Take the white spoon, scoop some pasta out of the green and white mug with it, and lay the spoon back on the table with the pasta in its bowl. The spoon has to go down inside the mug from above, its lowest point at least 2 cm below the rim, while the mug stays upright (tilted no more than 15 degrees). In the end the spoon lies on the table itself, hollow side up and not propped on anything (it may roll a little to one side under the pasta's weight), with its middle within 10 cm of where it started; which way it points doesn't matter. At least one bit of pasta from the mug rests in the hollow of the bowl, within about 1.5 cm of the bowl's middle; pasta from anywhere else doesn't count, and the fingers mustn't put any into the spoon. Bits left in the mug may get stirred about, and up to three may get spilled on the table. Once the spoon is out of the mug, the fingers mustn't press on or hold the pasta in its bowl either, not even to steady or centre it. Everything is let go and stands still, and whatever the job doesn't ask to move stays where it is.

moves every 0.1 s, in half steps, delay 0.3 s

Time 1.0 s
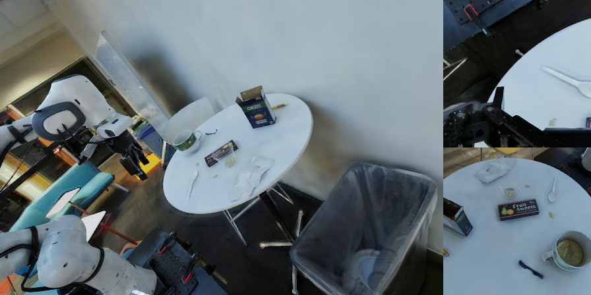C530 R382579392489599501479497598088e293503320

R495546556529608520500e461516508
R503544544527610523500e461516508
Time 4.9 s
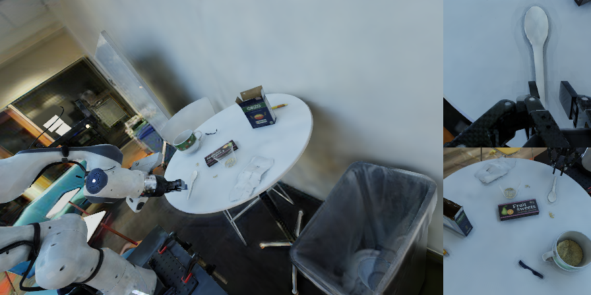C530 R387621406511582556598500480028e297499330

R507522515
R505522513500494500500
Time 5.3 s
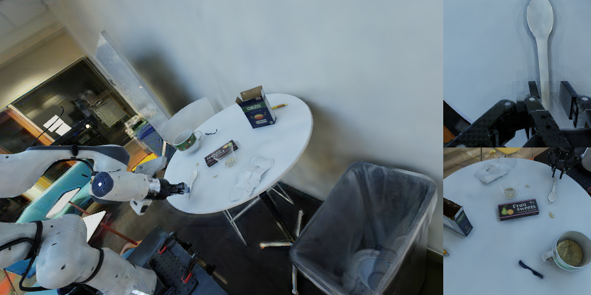C530 R386625407511582556598501480028e302497332

R507520513500494498500
R507516513500494500500
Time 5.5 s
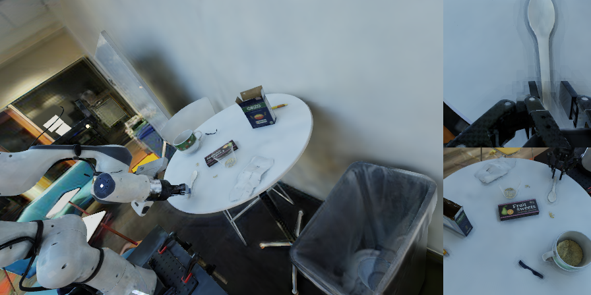C530 R386627407511582556598501480028e304496333

R506512511500494500500
R506506511
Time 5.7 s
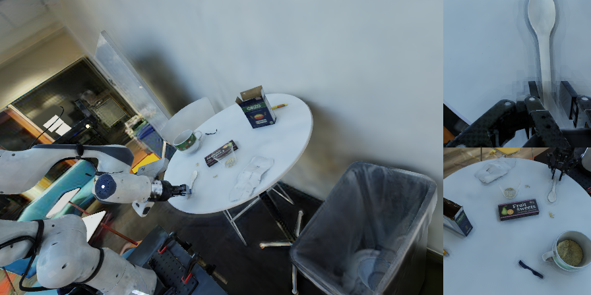C530 R386628407511582556598500480028e306496334

R507502513
R504502511
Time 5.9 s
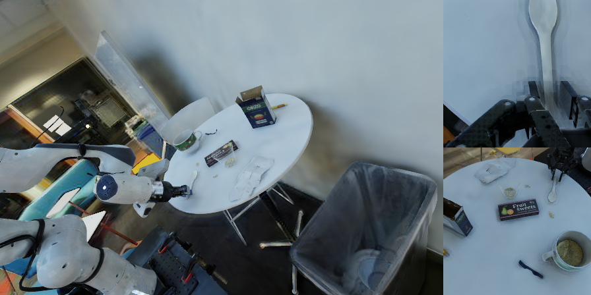C530 R386628407511582556598501480028e307496335

R504502511
R504502509
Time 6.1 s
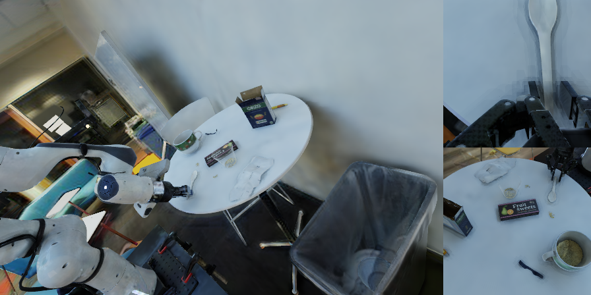C530 R387629407510582556598501480028e308495335

R504502507
R503502504
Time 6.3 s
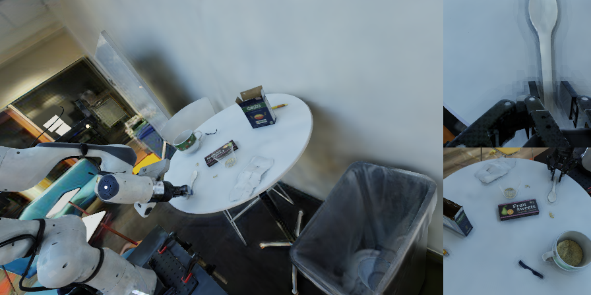C530 R387629407510582556598501481028e308495335

hold
hold
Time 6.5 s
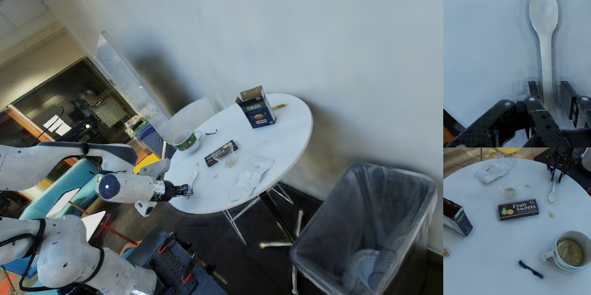C530 R387629408510582556598500483028e310495335

hold
R497502496
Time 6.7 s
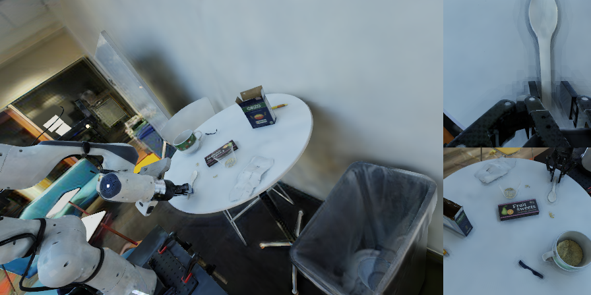C530 R387629409510582557599500483028e310495336

R497502496
R497502496
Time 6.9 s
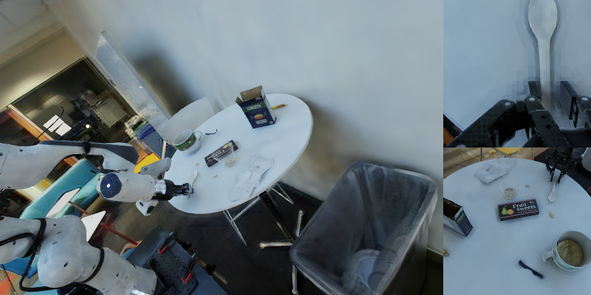C530 R388629409510582557599500483028e310495336

R497502496
R497502496
R497502496
R497502496500500500472
R497502496500500500472
R498502498500500500475
R496504499500500500485
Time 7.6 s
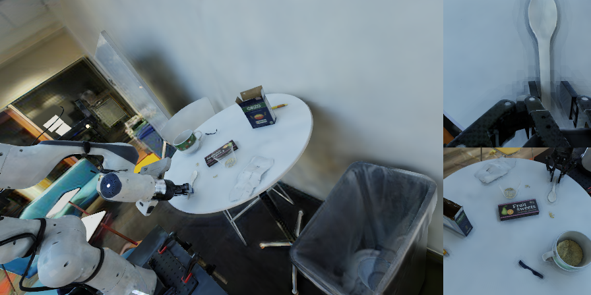C530 R388629409510582557598500483026e310495336

R496504499500498500490
R496502499500498500490
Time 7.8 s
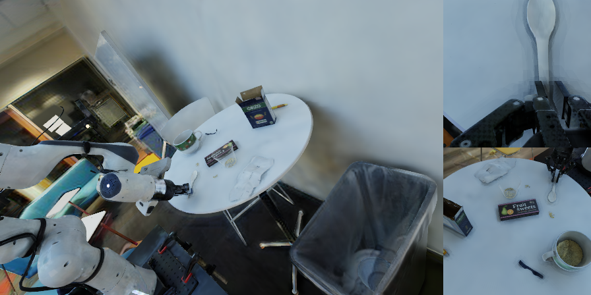C530 R388629408510582557598500482013e310495336

R494480501498498500490
R495458503
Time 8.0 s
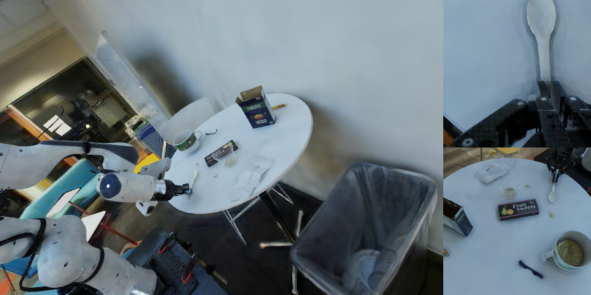C530 R388629408510582557598500482010e310495336

R499416516492490500490
R505376532489484498490
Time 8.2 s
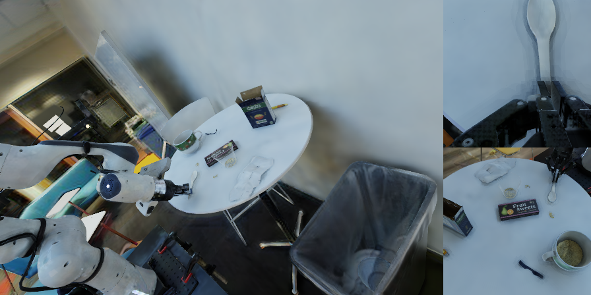C530 R388629408510582557599499483010e310495336

R513350552485478495490
R518340566480474492490
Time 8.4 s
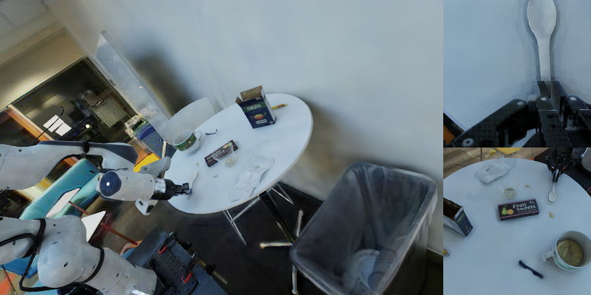C530 R387627409508584554599500486010e307496334

R519352580476470493490
R521370590470468494490
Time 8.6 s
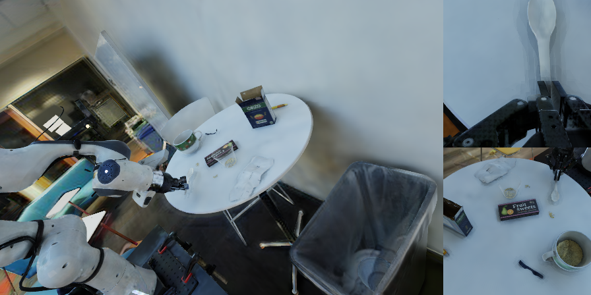C530 R387618413504585552600499493010e301497332

R521400590471472496491
R525424589471474498490
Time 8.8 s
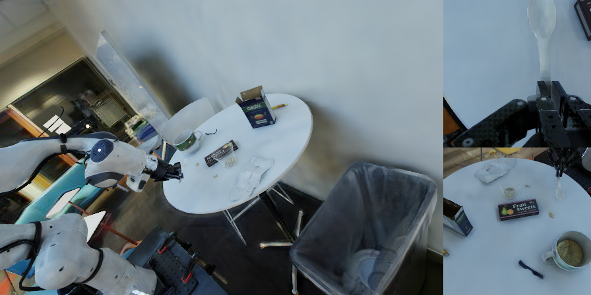C530 R388609417503587549600497500010e297499332

R526442584473476499490
R526454586473478499490
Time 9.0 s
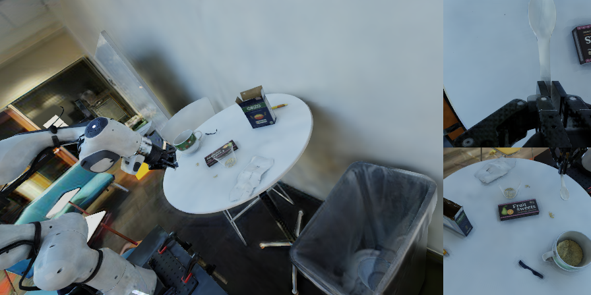C530 R388598426500591542599494512010e295499334

R525458591473478499491
R524460595475478499491
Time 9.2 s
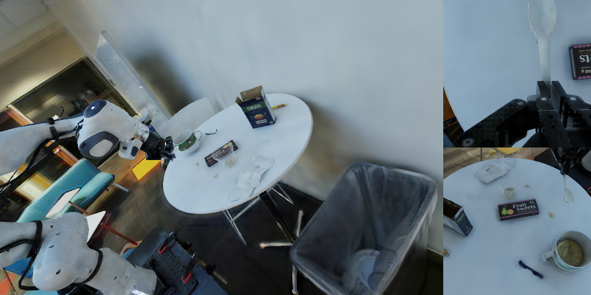C530 R388594430499592538598493519010e297498336

R523468569482486500491
R521470571482488500491
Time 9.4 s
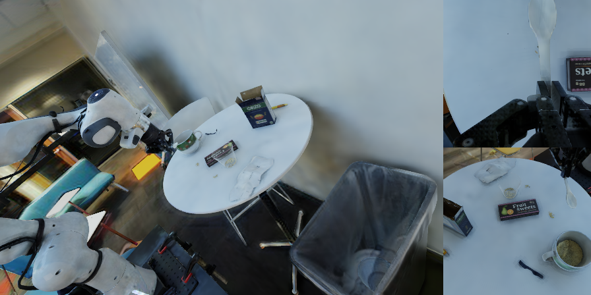C530 R388591438497595531596494528010e303496341

R522472573479486498491
R518468586479484496491
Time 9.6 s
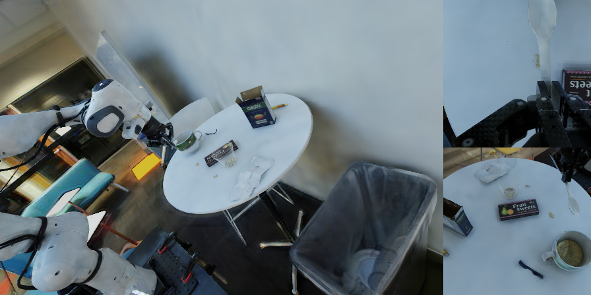C530 R388589445496596527594494534010e308495345

R517472572483488497491
R517474570485492499491
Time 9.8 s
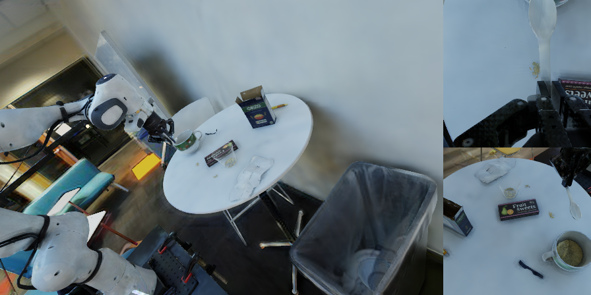C530 R389588449495597523592495539010e313495348

R519478561485494499491
R519476559485494499491
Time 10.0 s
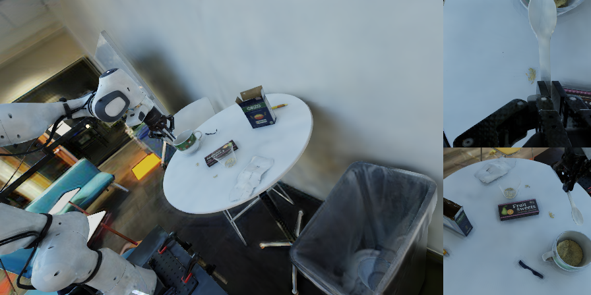C530 R388587454495598519590496543010e317495350

R516476556487496499491
R516478548489498498491
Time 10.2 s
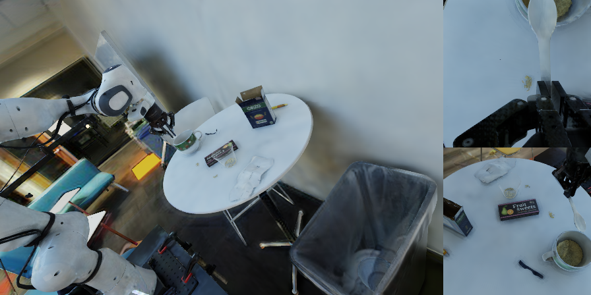C530 R388587460495599516588497547010e323495354

R516478536491500498491
R514480528493500497491
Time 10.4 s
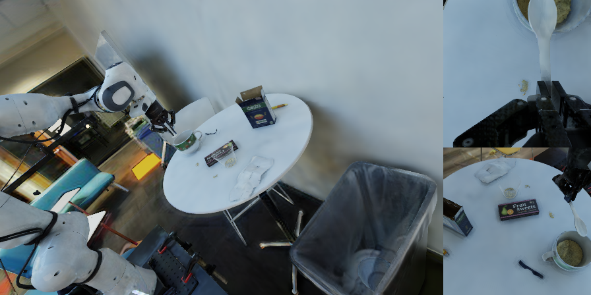C530 R388587463495599513587498549010e326495356

R513478524493502497491
R511478522493502497491
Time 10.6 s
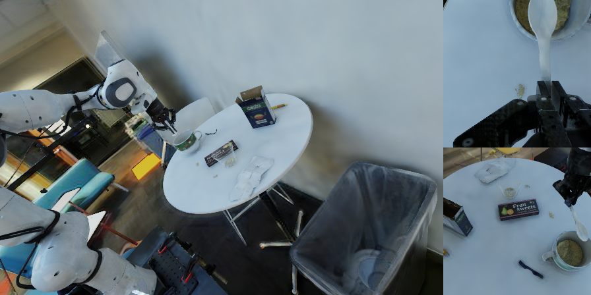C530 R388586467494599511586499551010e330496359

R511478522493502497491
R509480523495502497491
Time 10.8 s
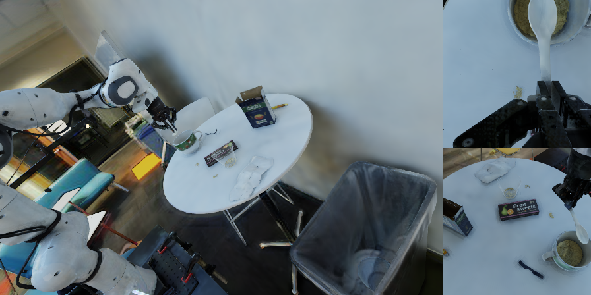C530 R388586468494599511585500552010e332496360

R510480520495504497491
R511480514495504497491
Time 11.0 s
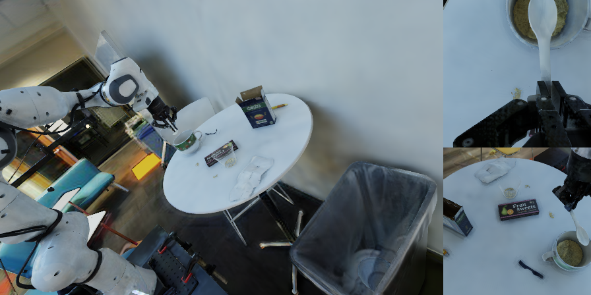C530 R388586470494599510585500553010e333497361

R512480508495506497491
R513480503495506497491
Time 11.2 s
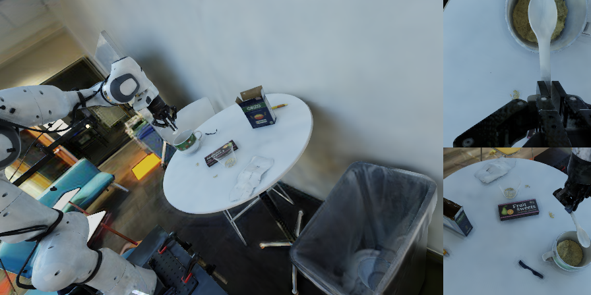C530 R388586471493599510584500554010e335497361

R513480501495506495491
R512480499497506495491
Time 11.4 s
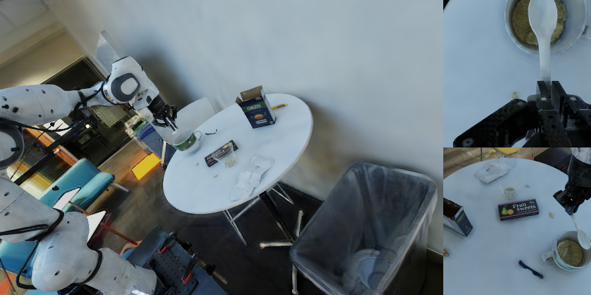C530 R388586472493599509584501554010e336498362

R510480500497506495491
R508482500497504496491
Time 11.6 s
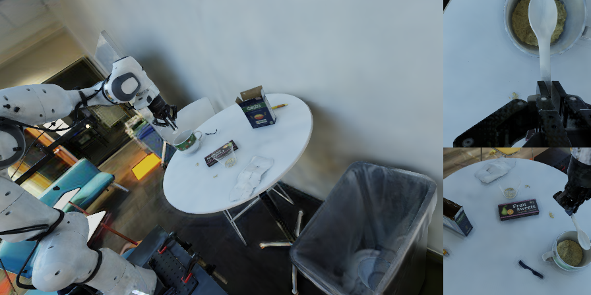C530 R388586472493599509584501554010e336498362

R506488499
R504494499
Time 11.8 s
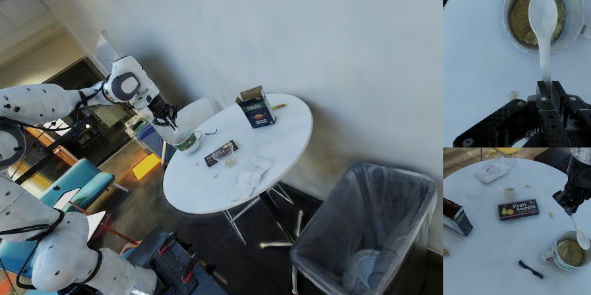C530 R389585473494599508585500553010e336498362

hold
hold
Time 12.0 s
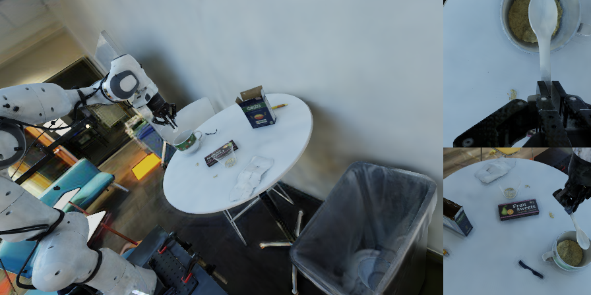C530 R389584473495600508585500552010e336498362

hold
hold
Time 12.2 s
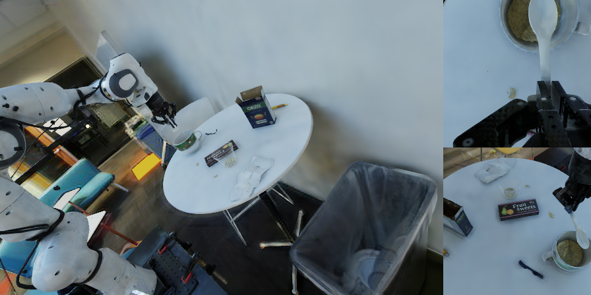C530 R389583473496600508585500552010e336498362

hold
hold
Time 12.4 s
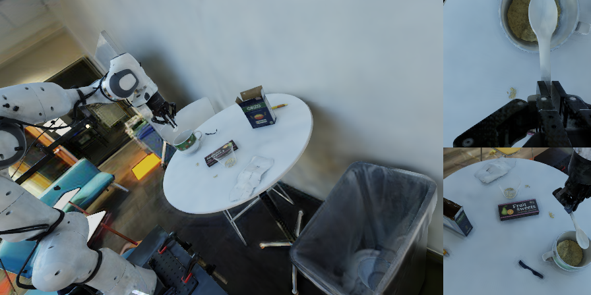C530 R389584473495600507585500552010e336498363

hold
R506498509497500496491
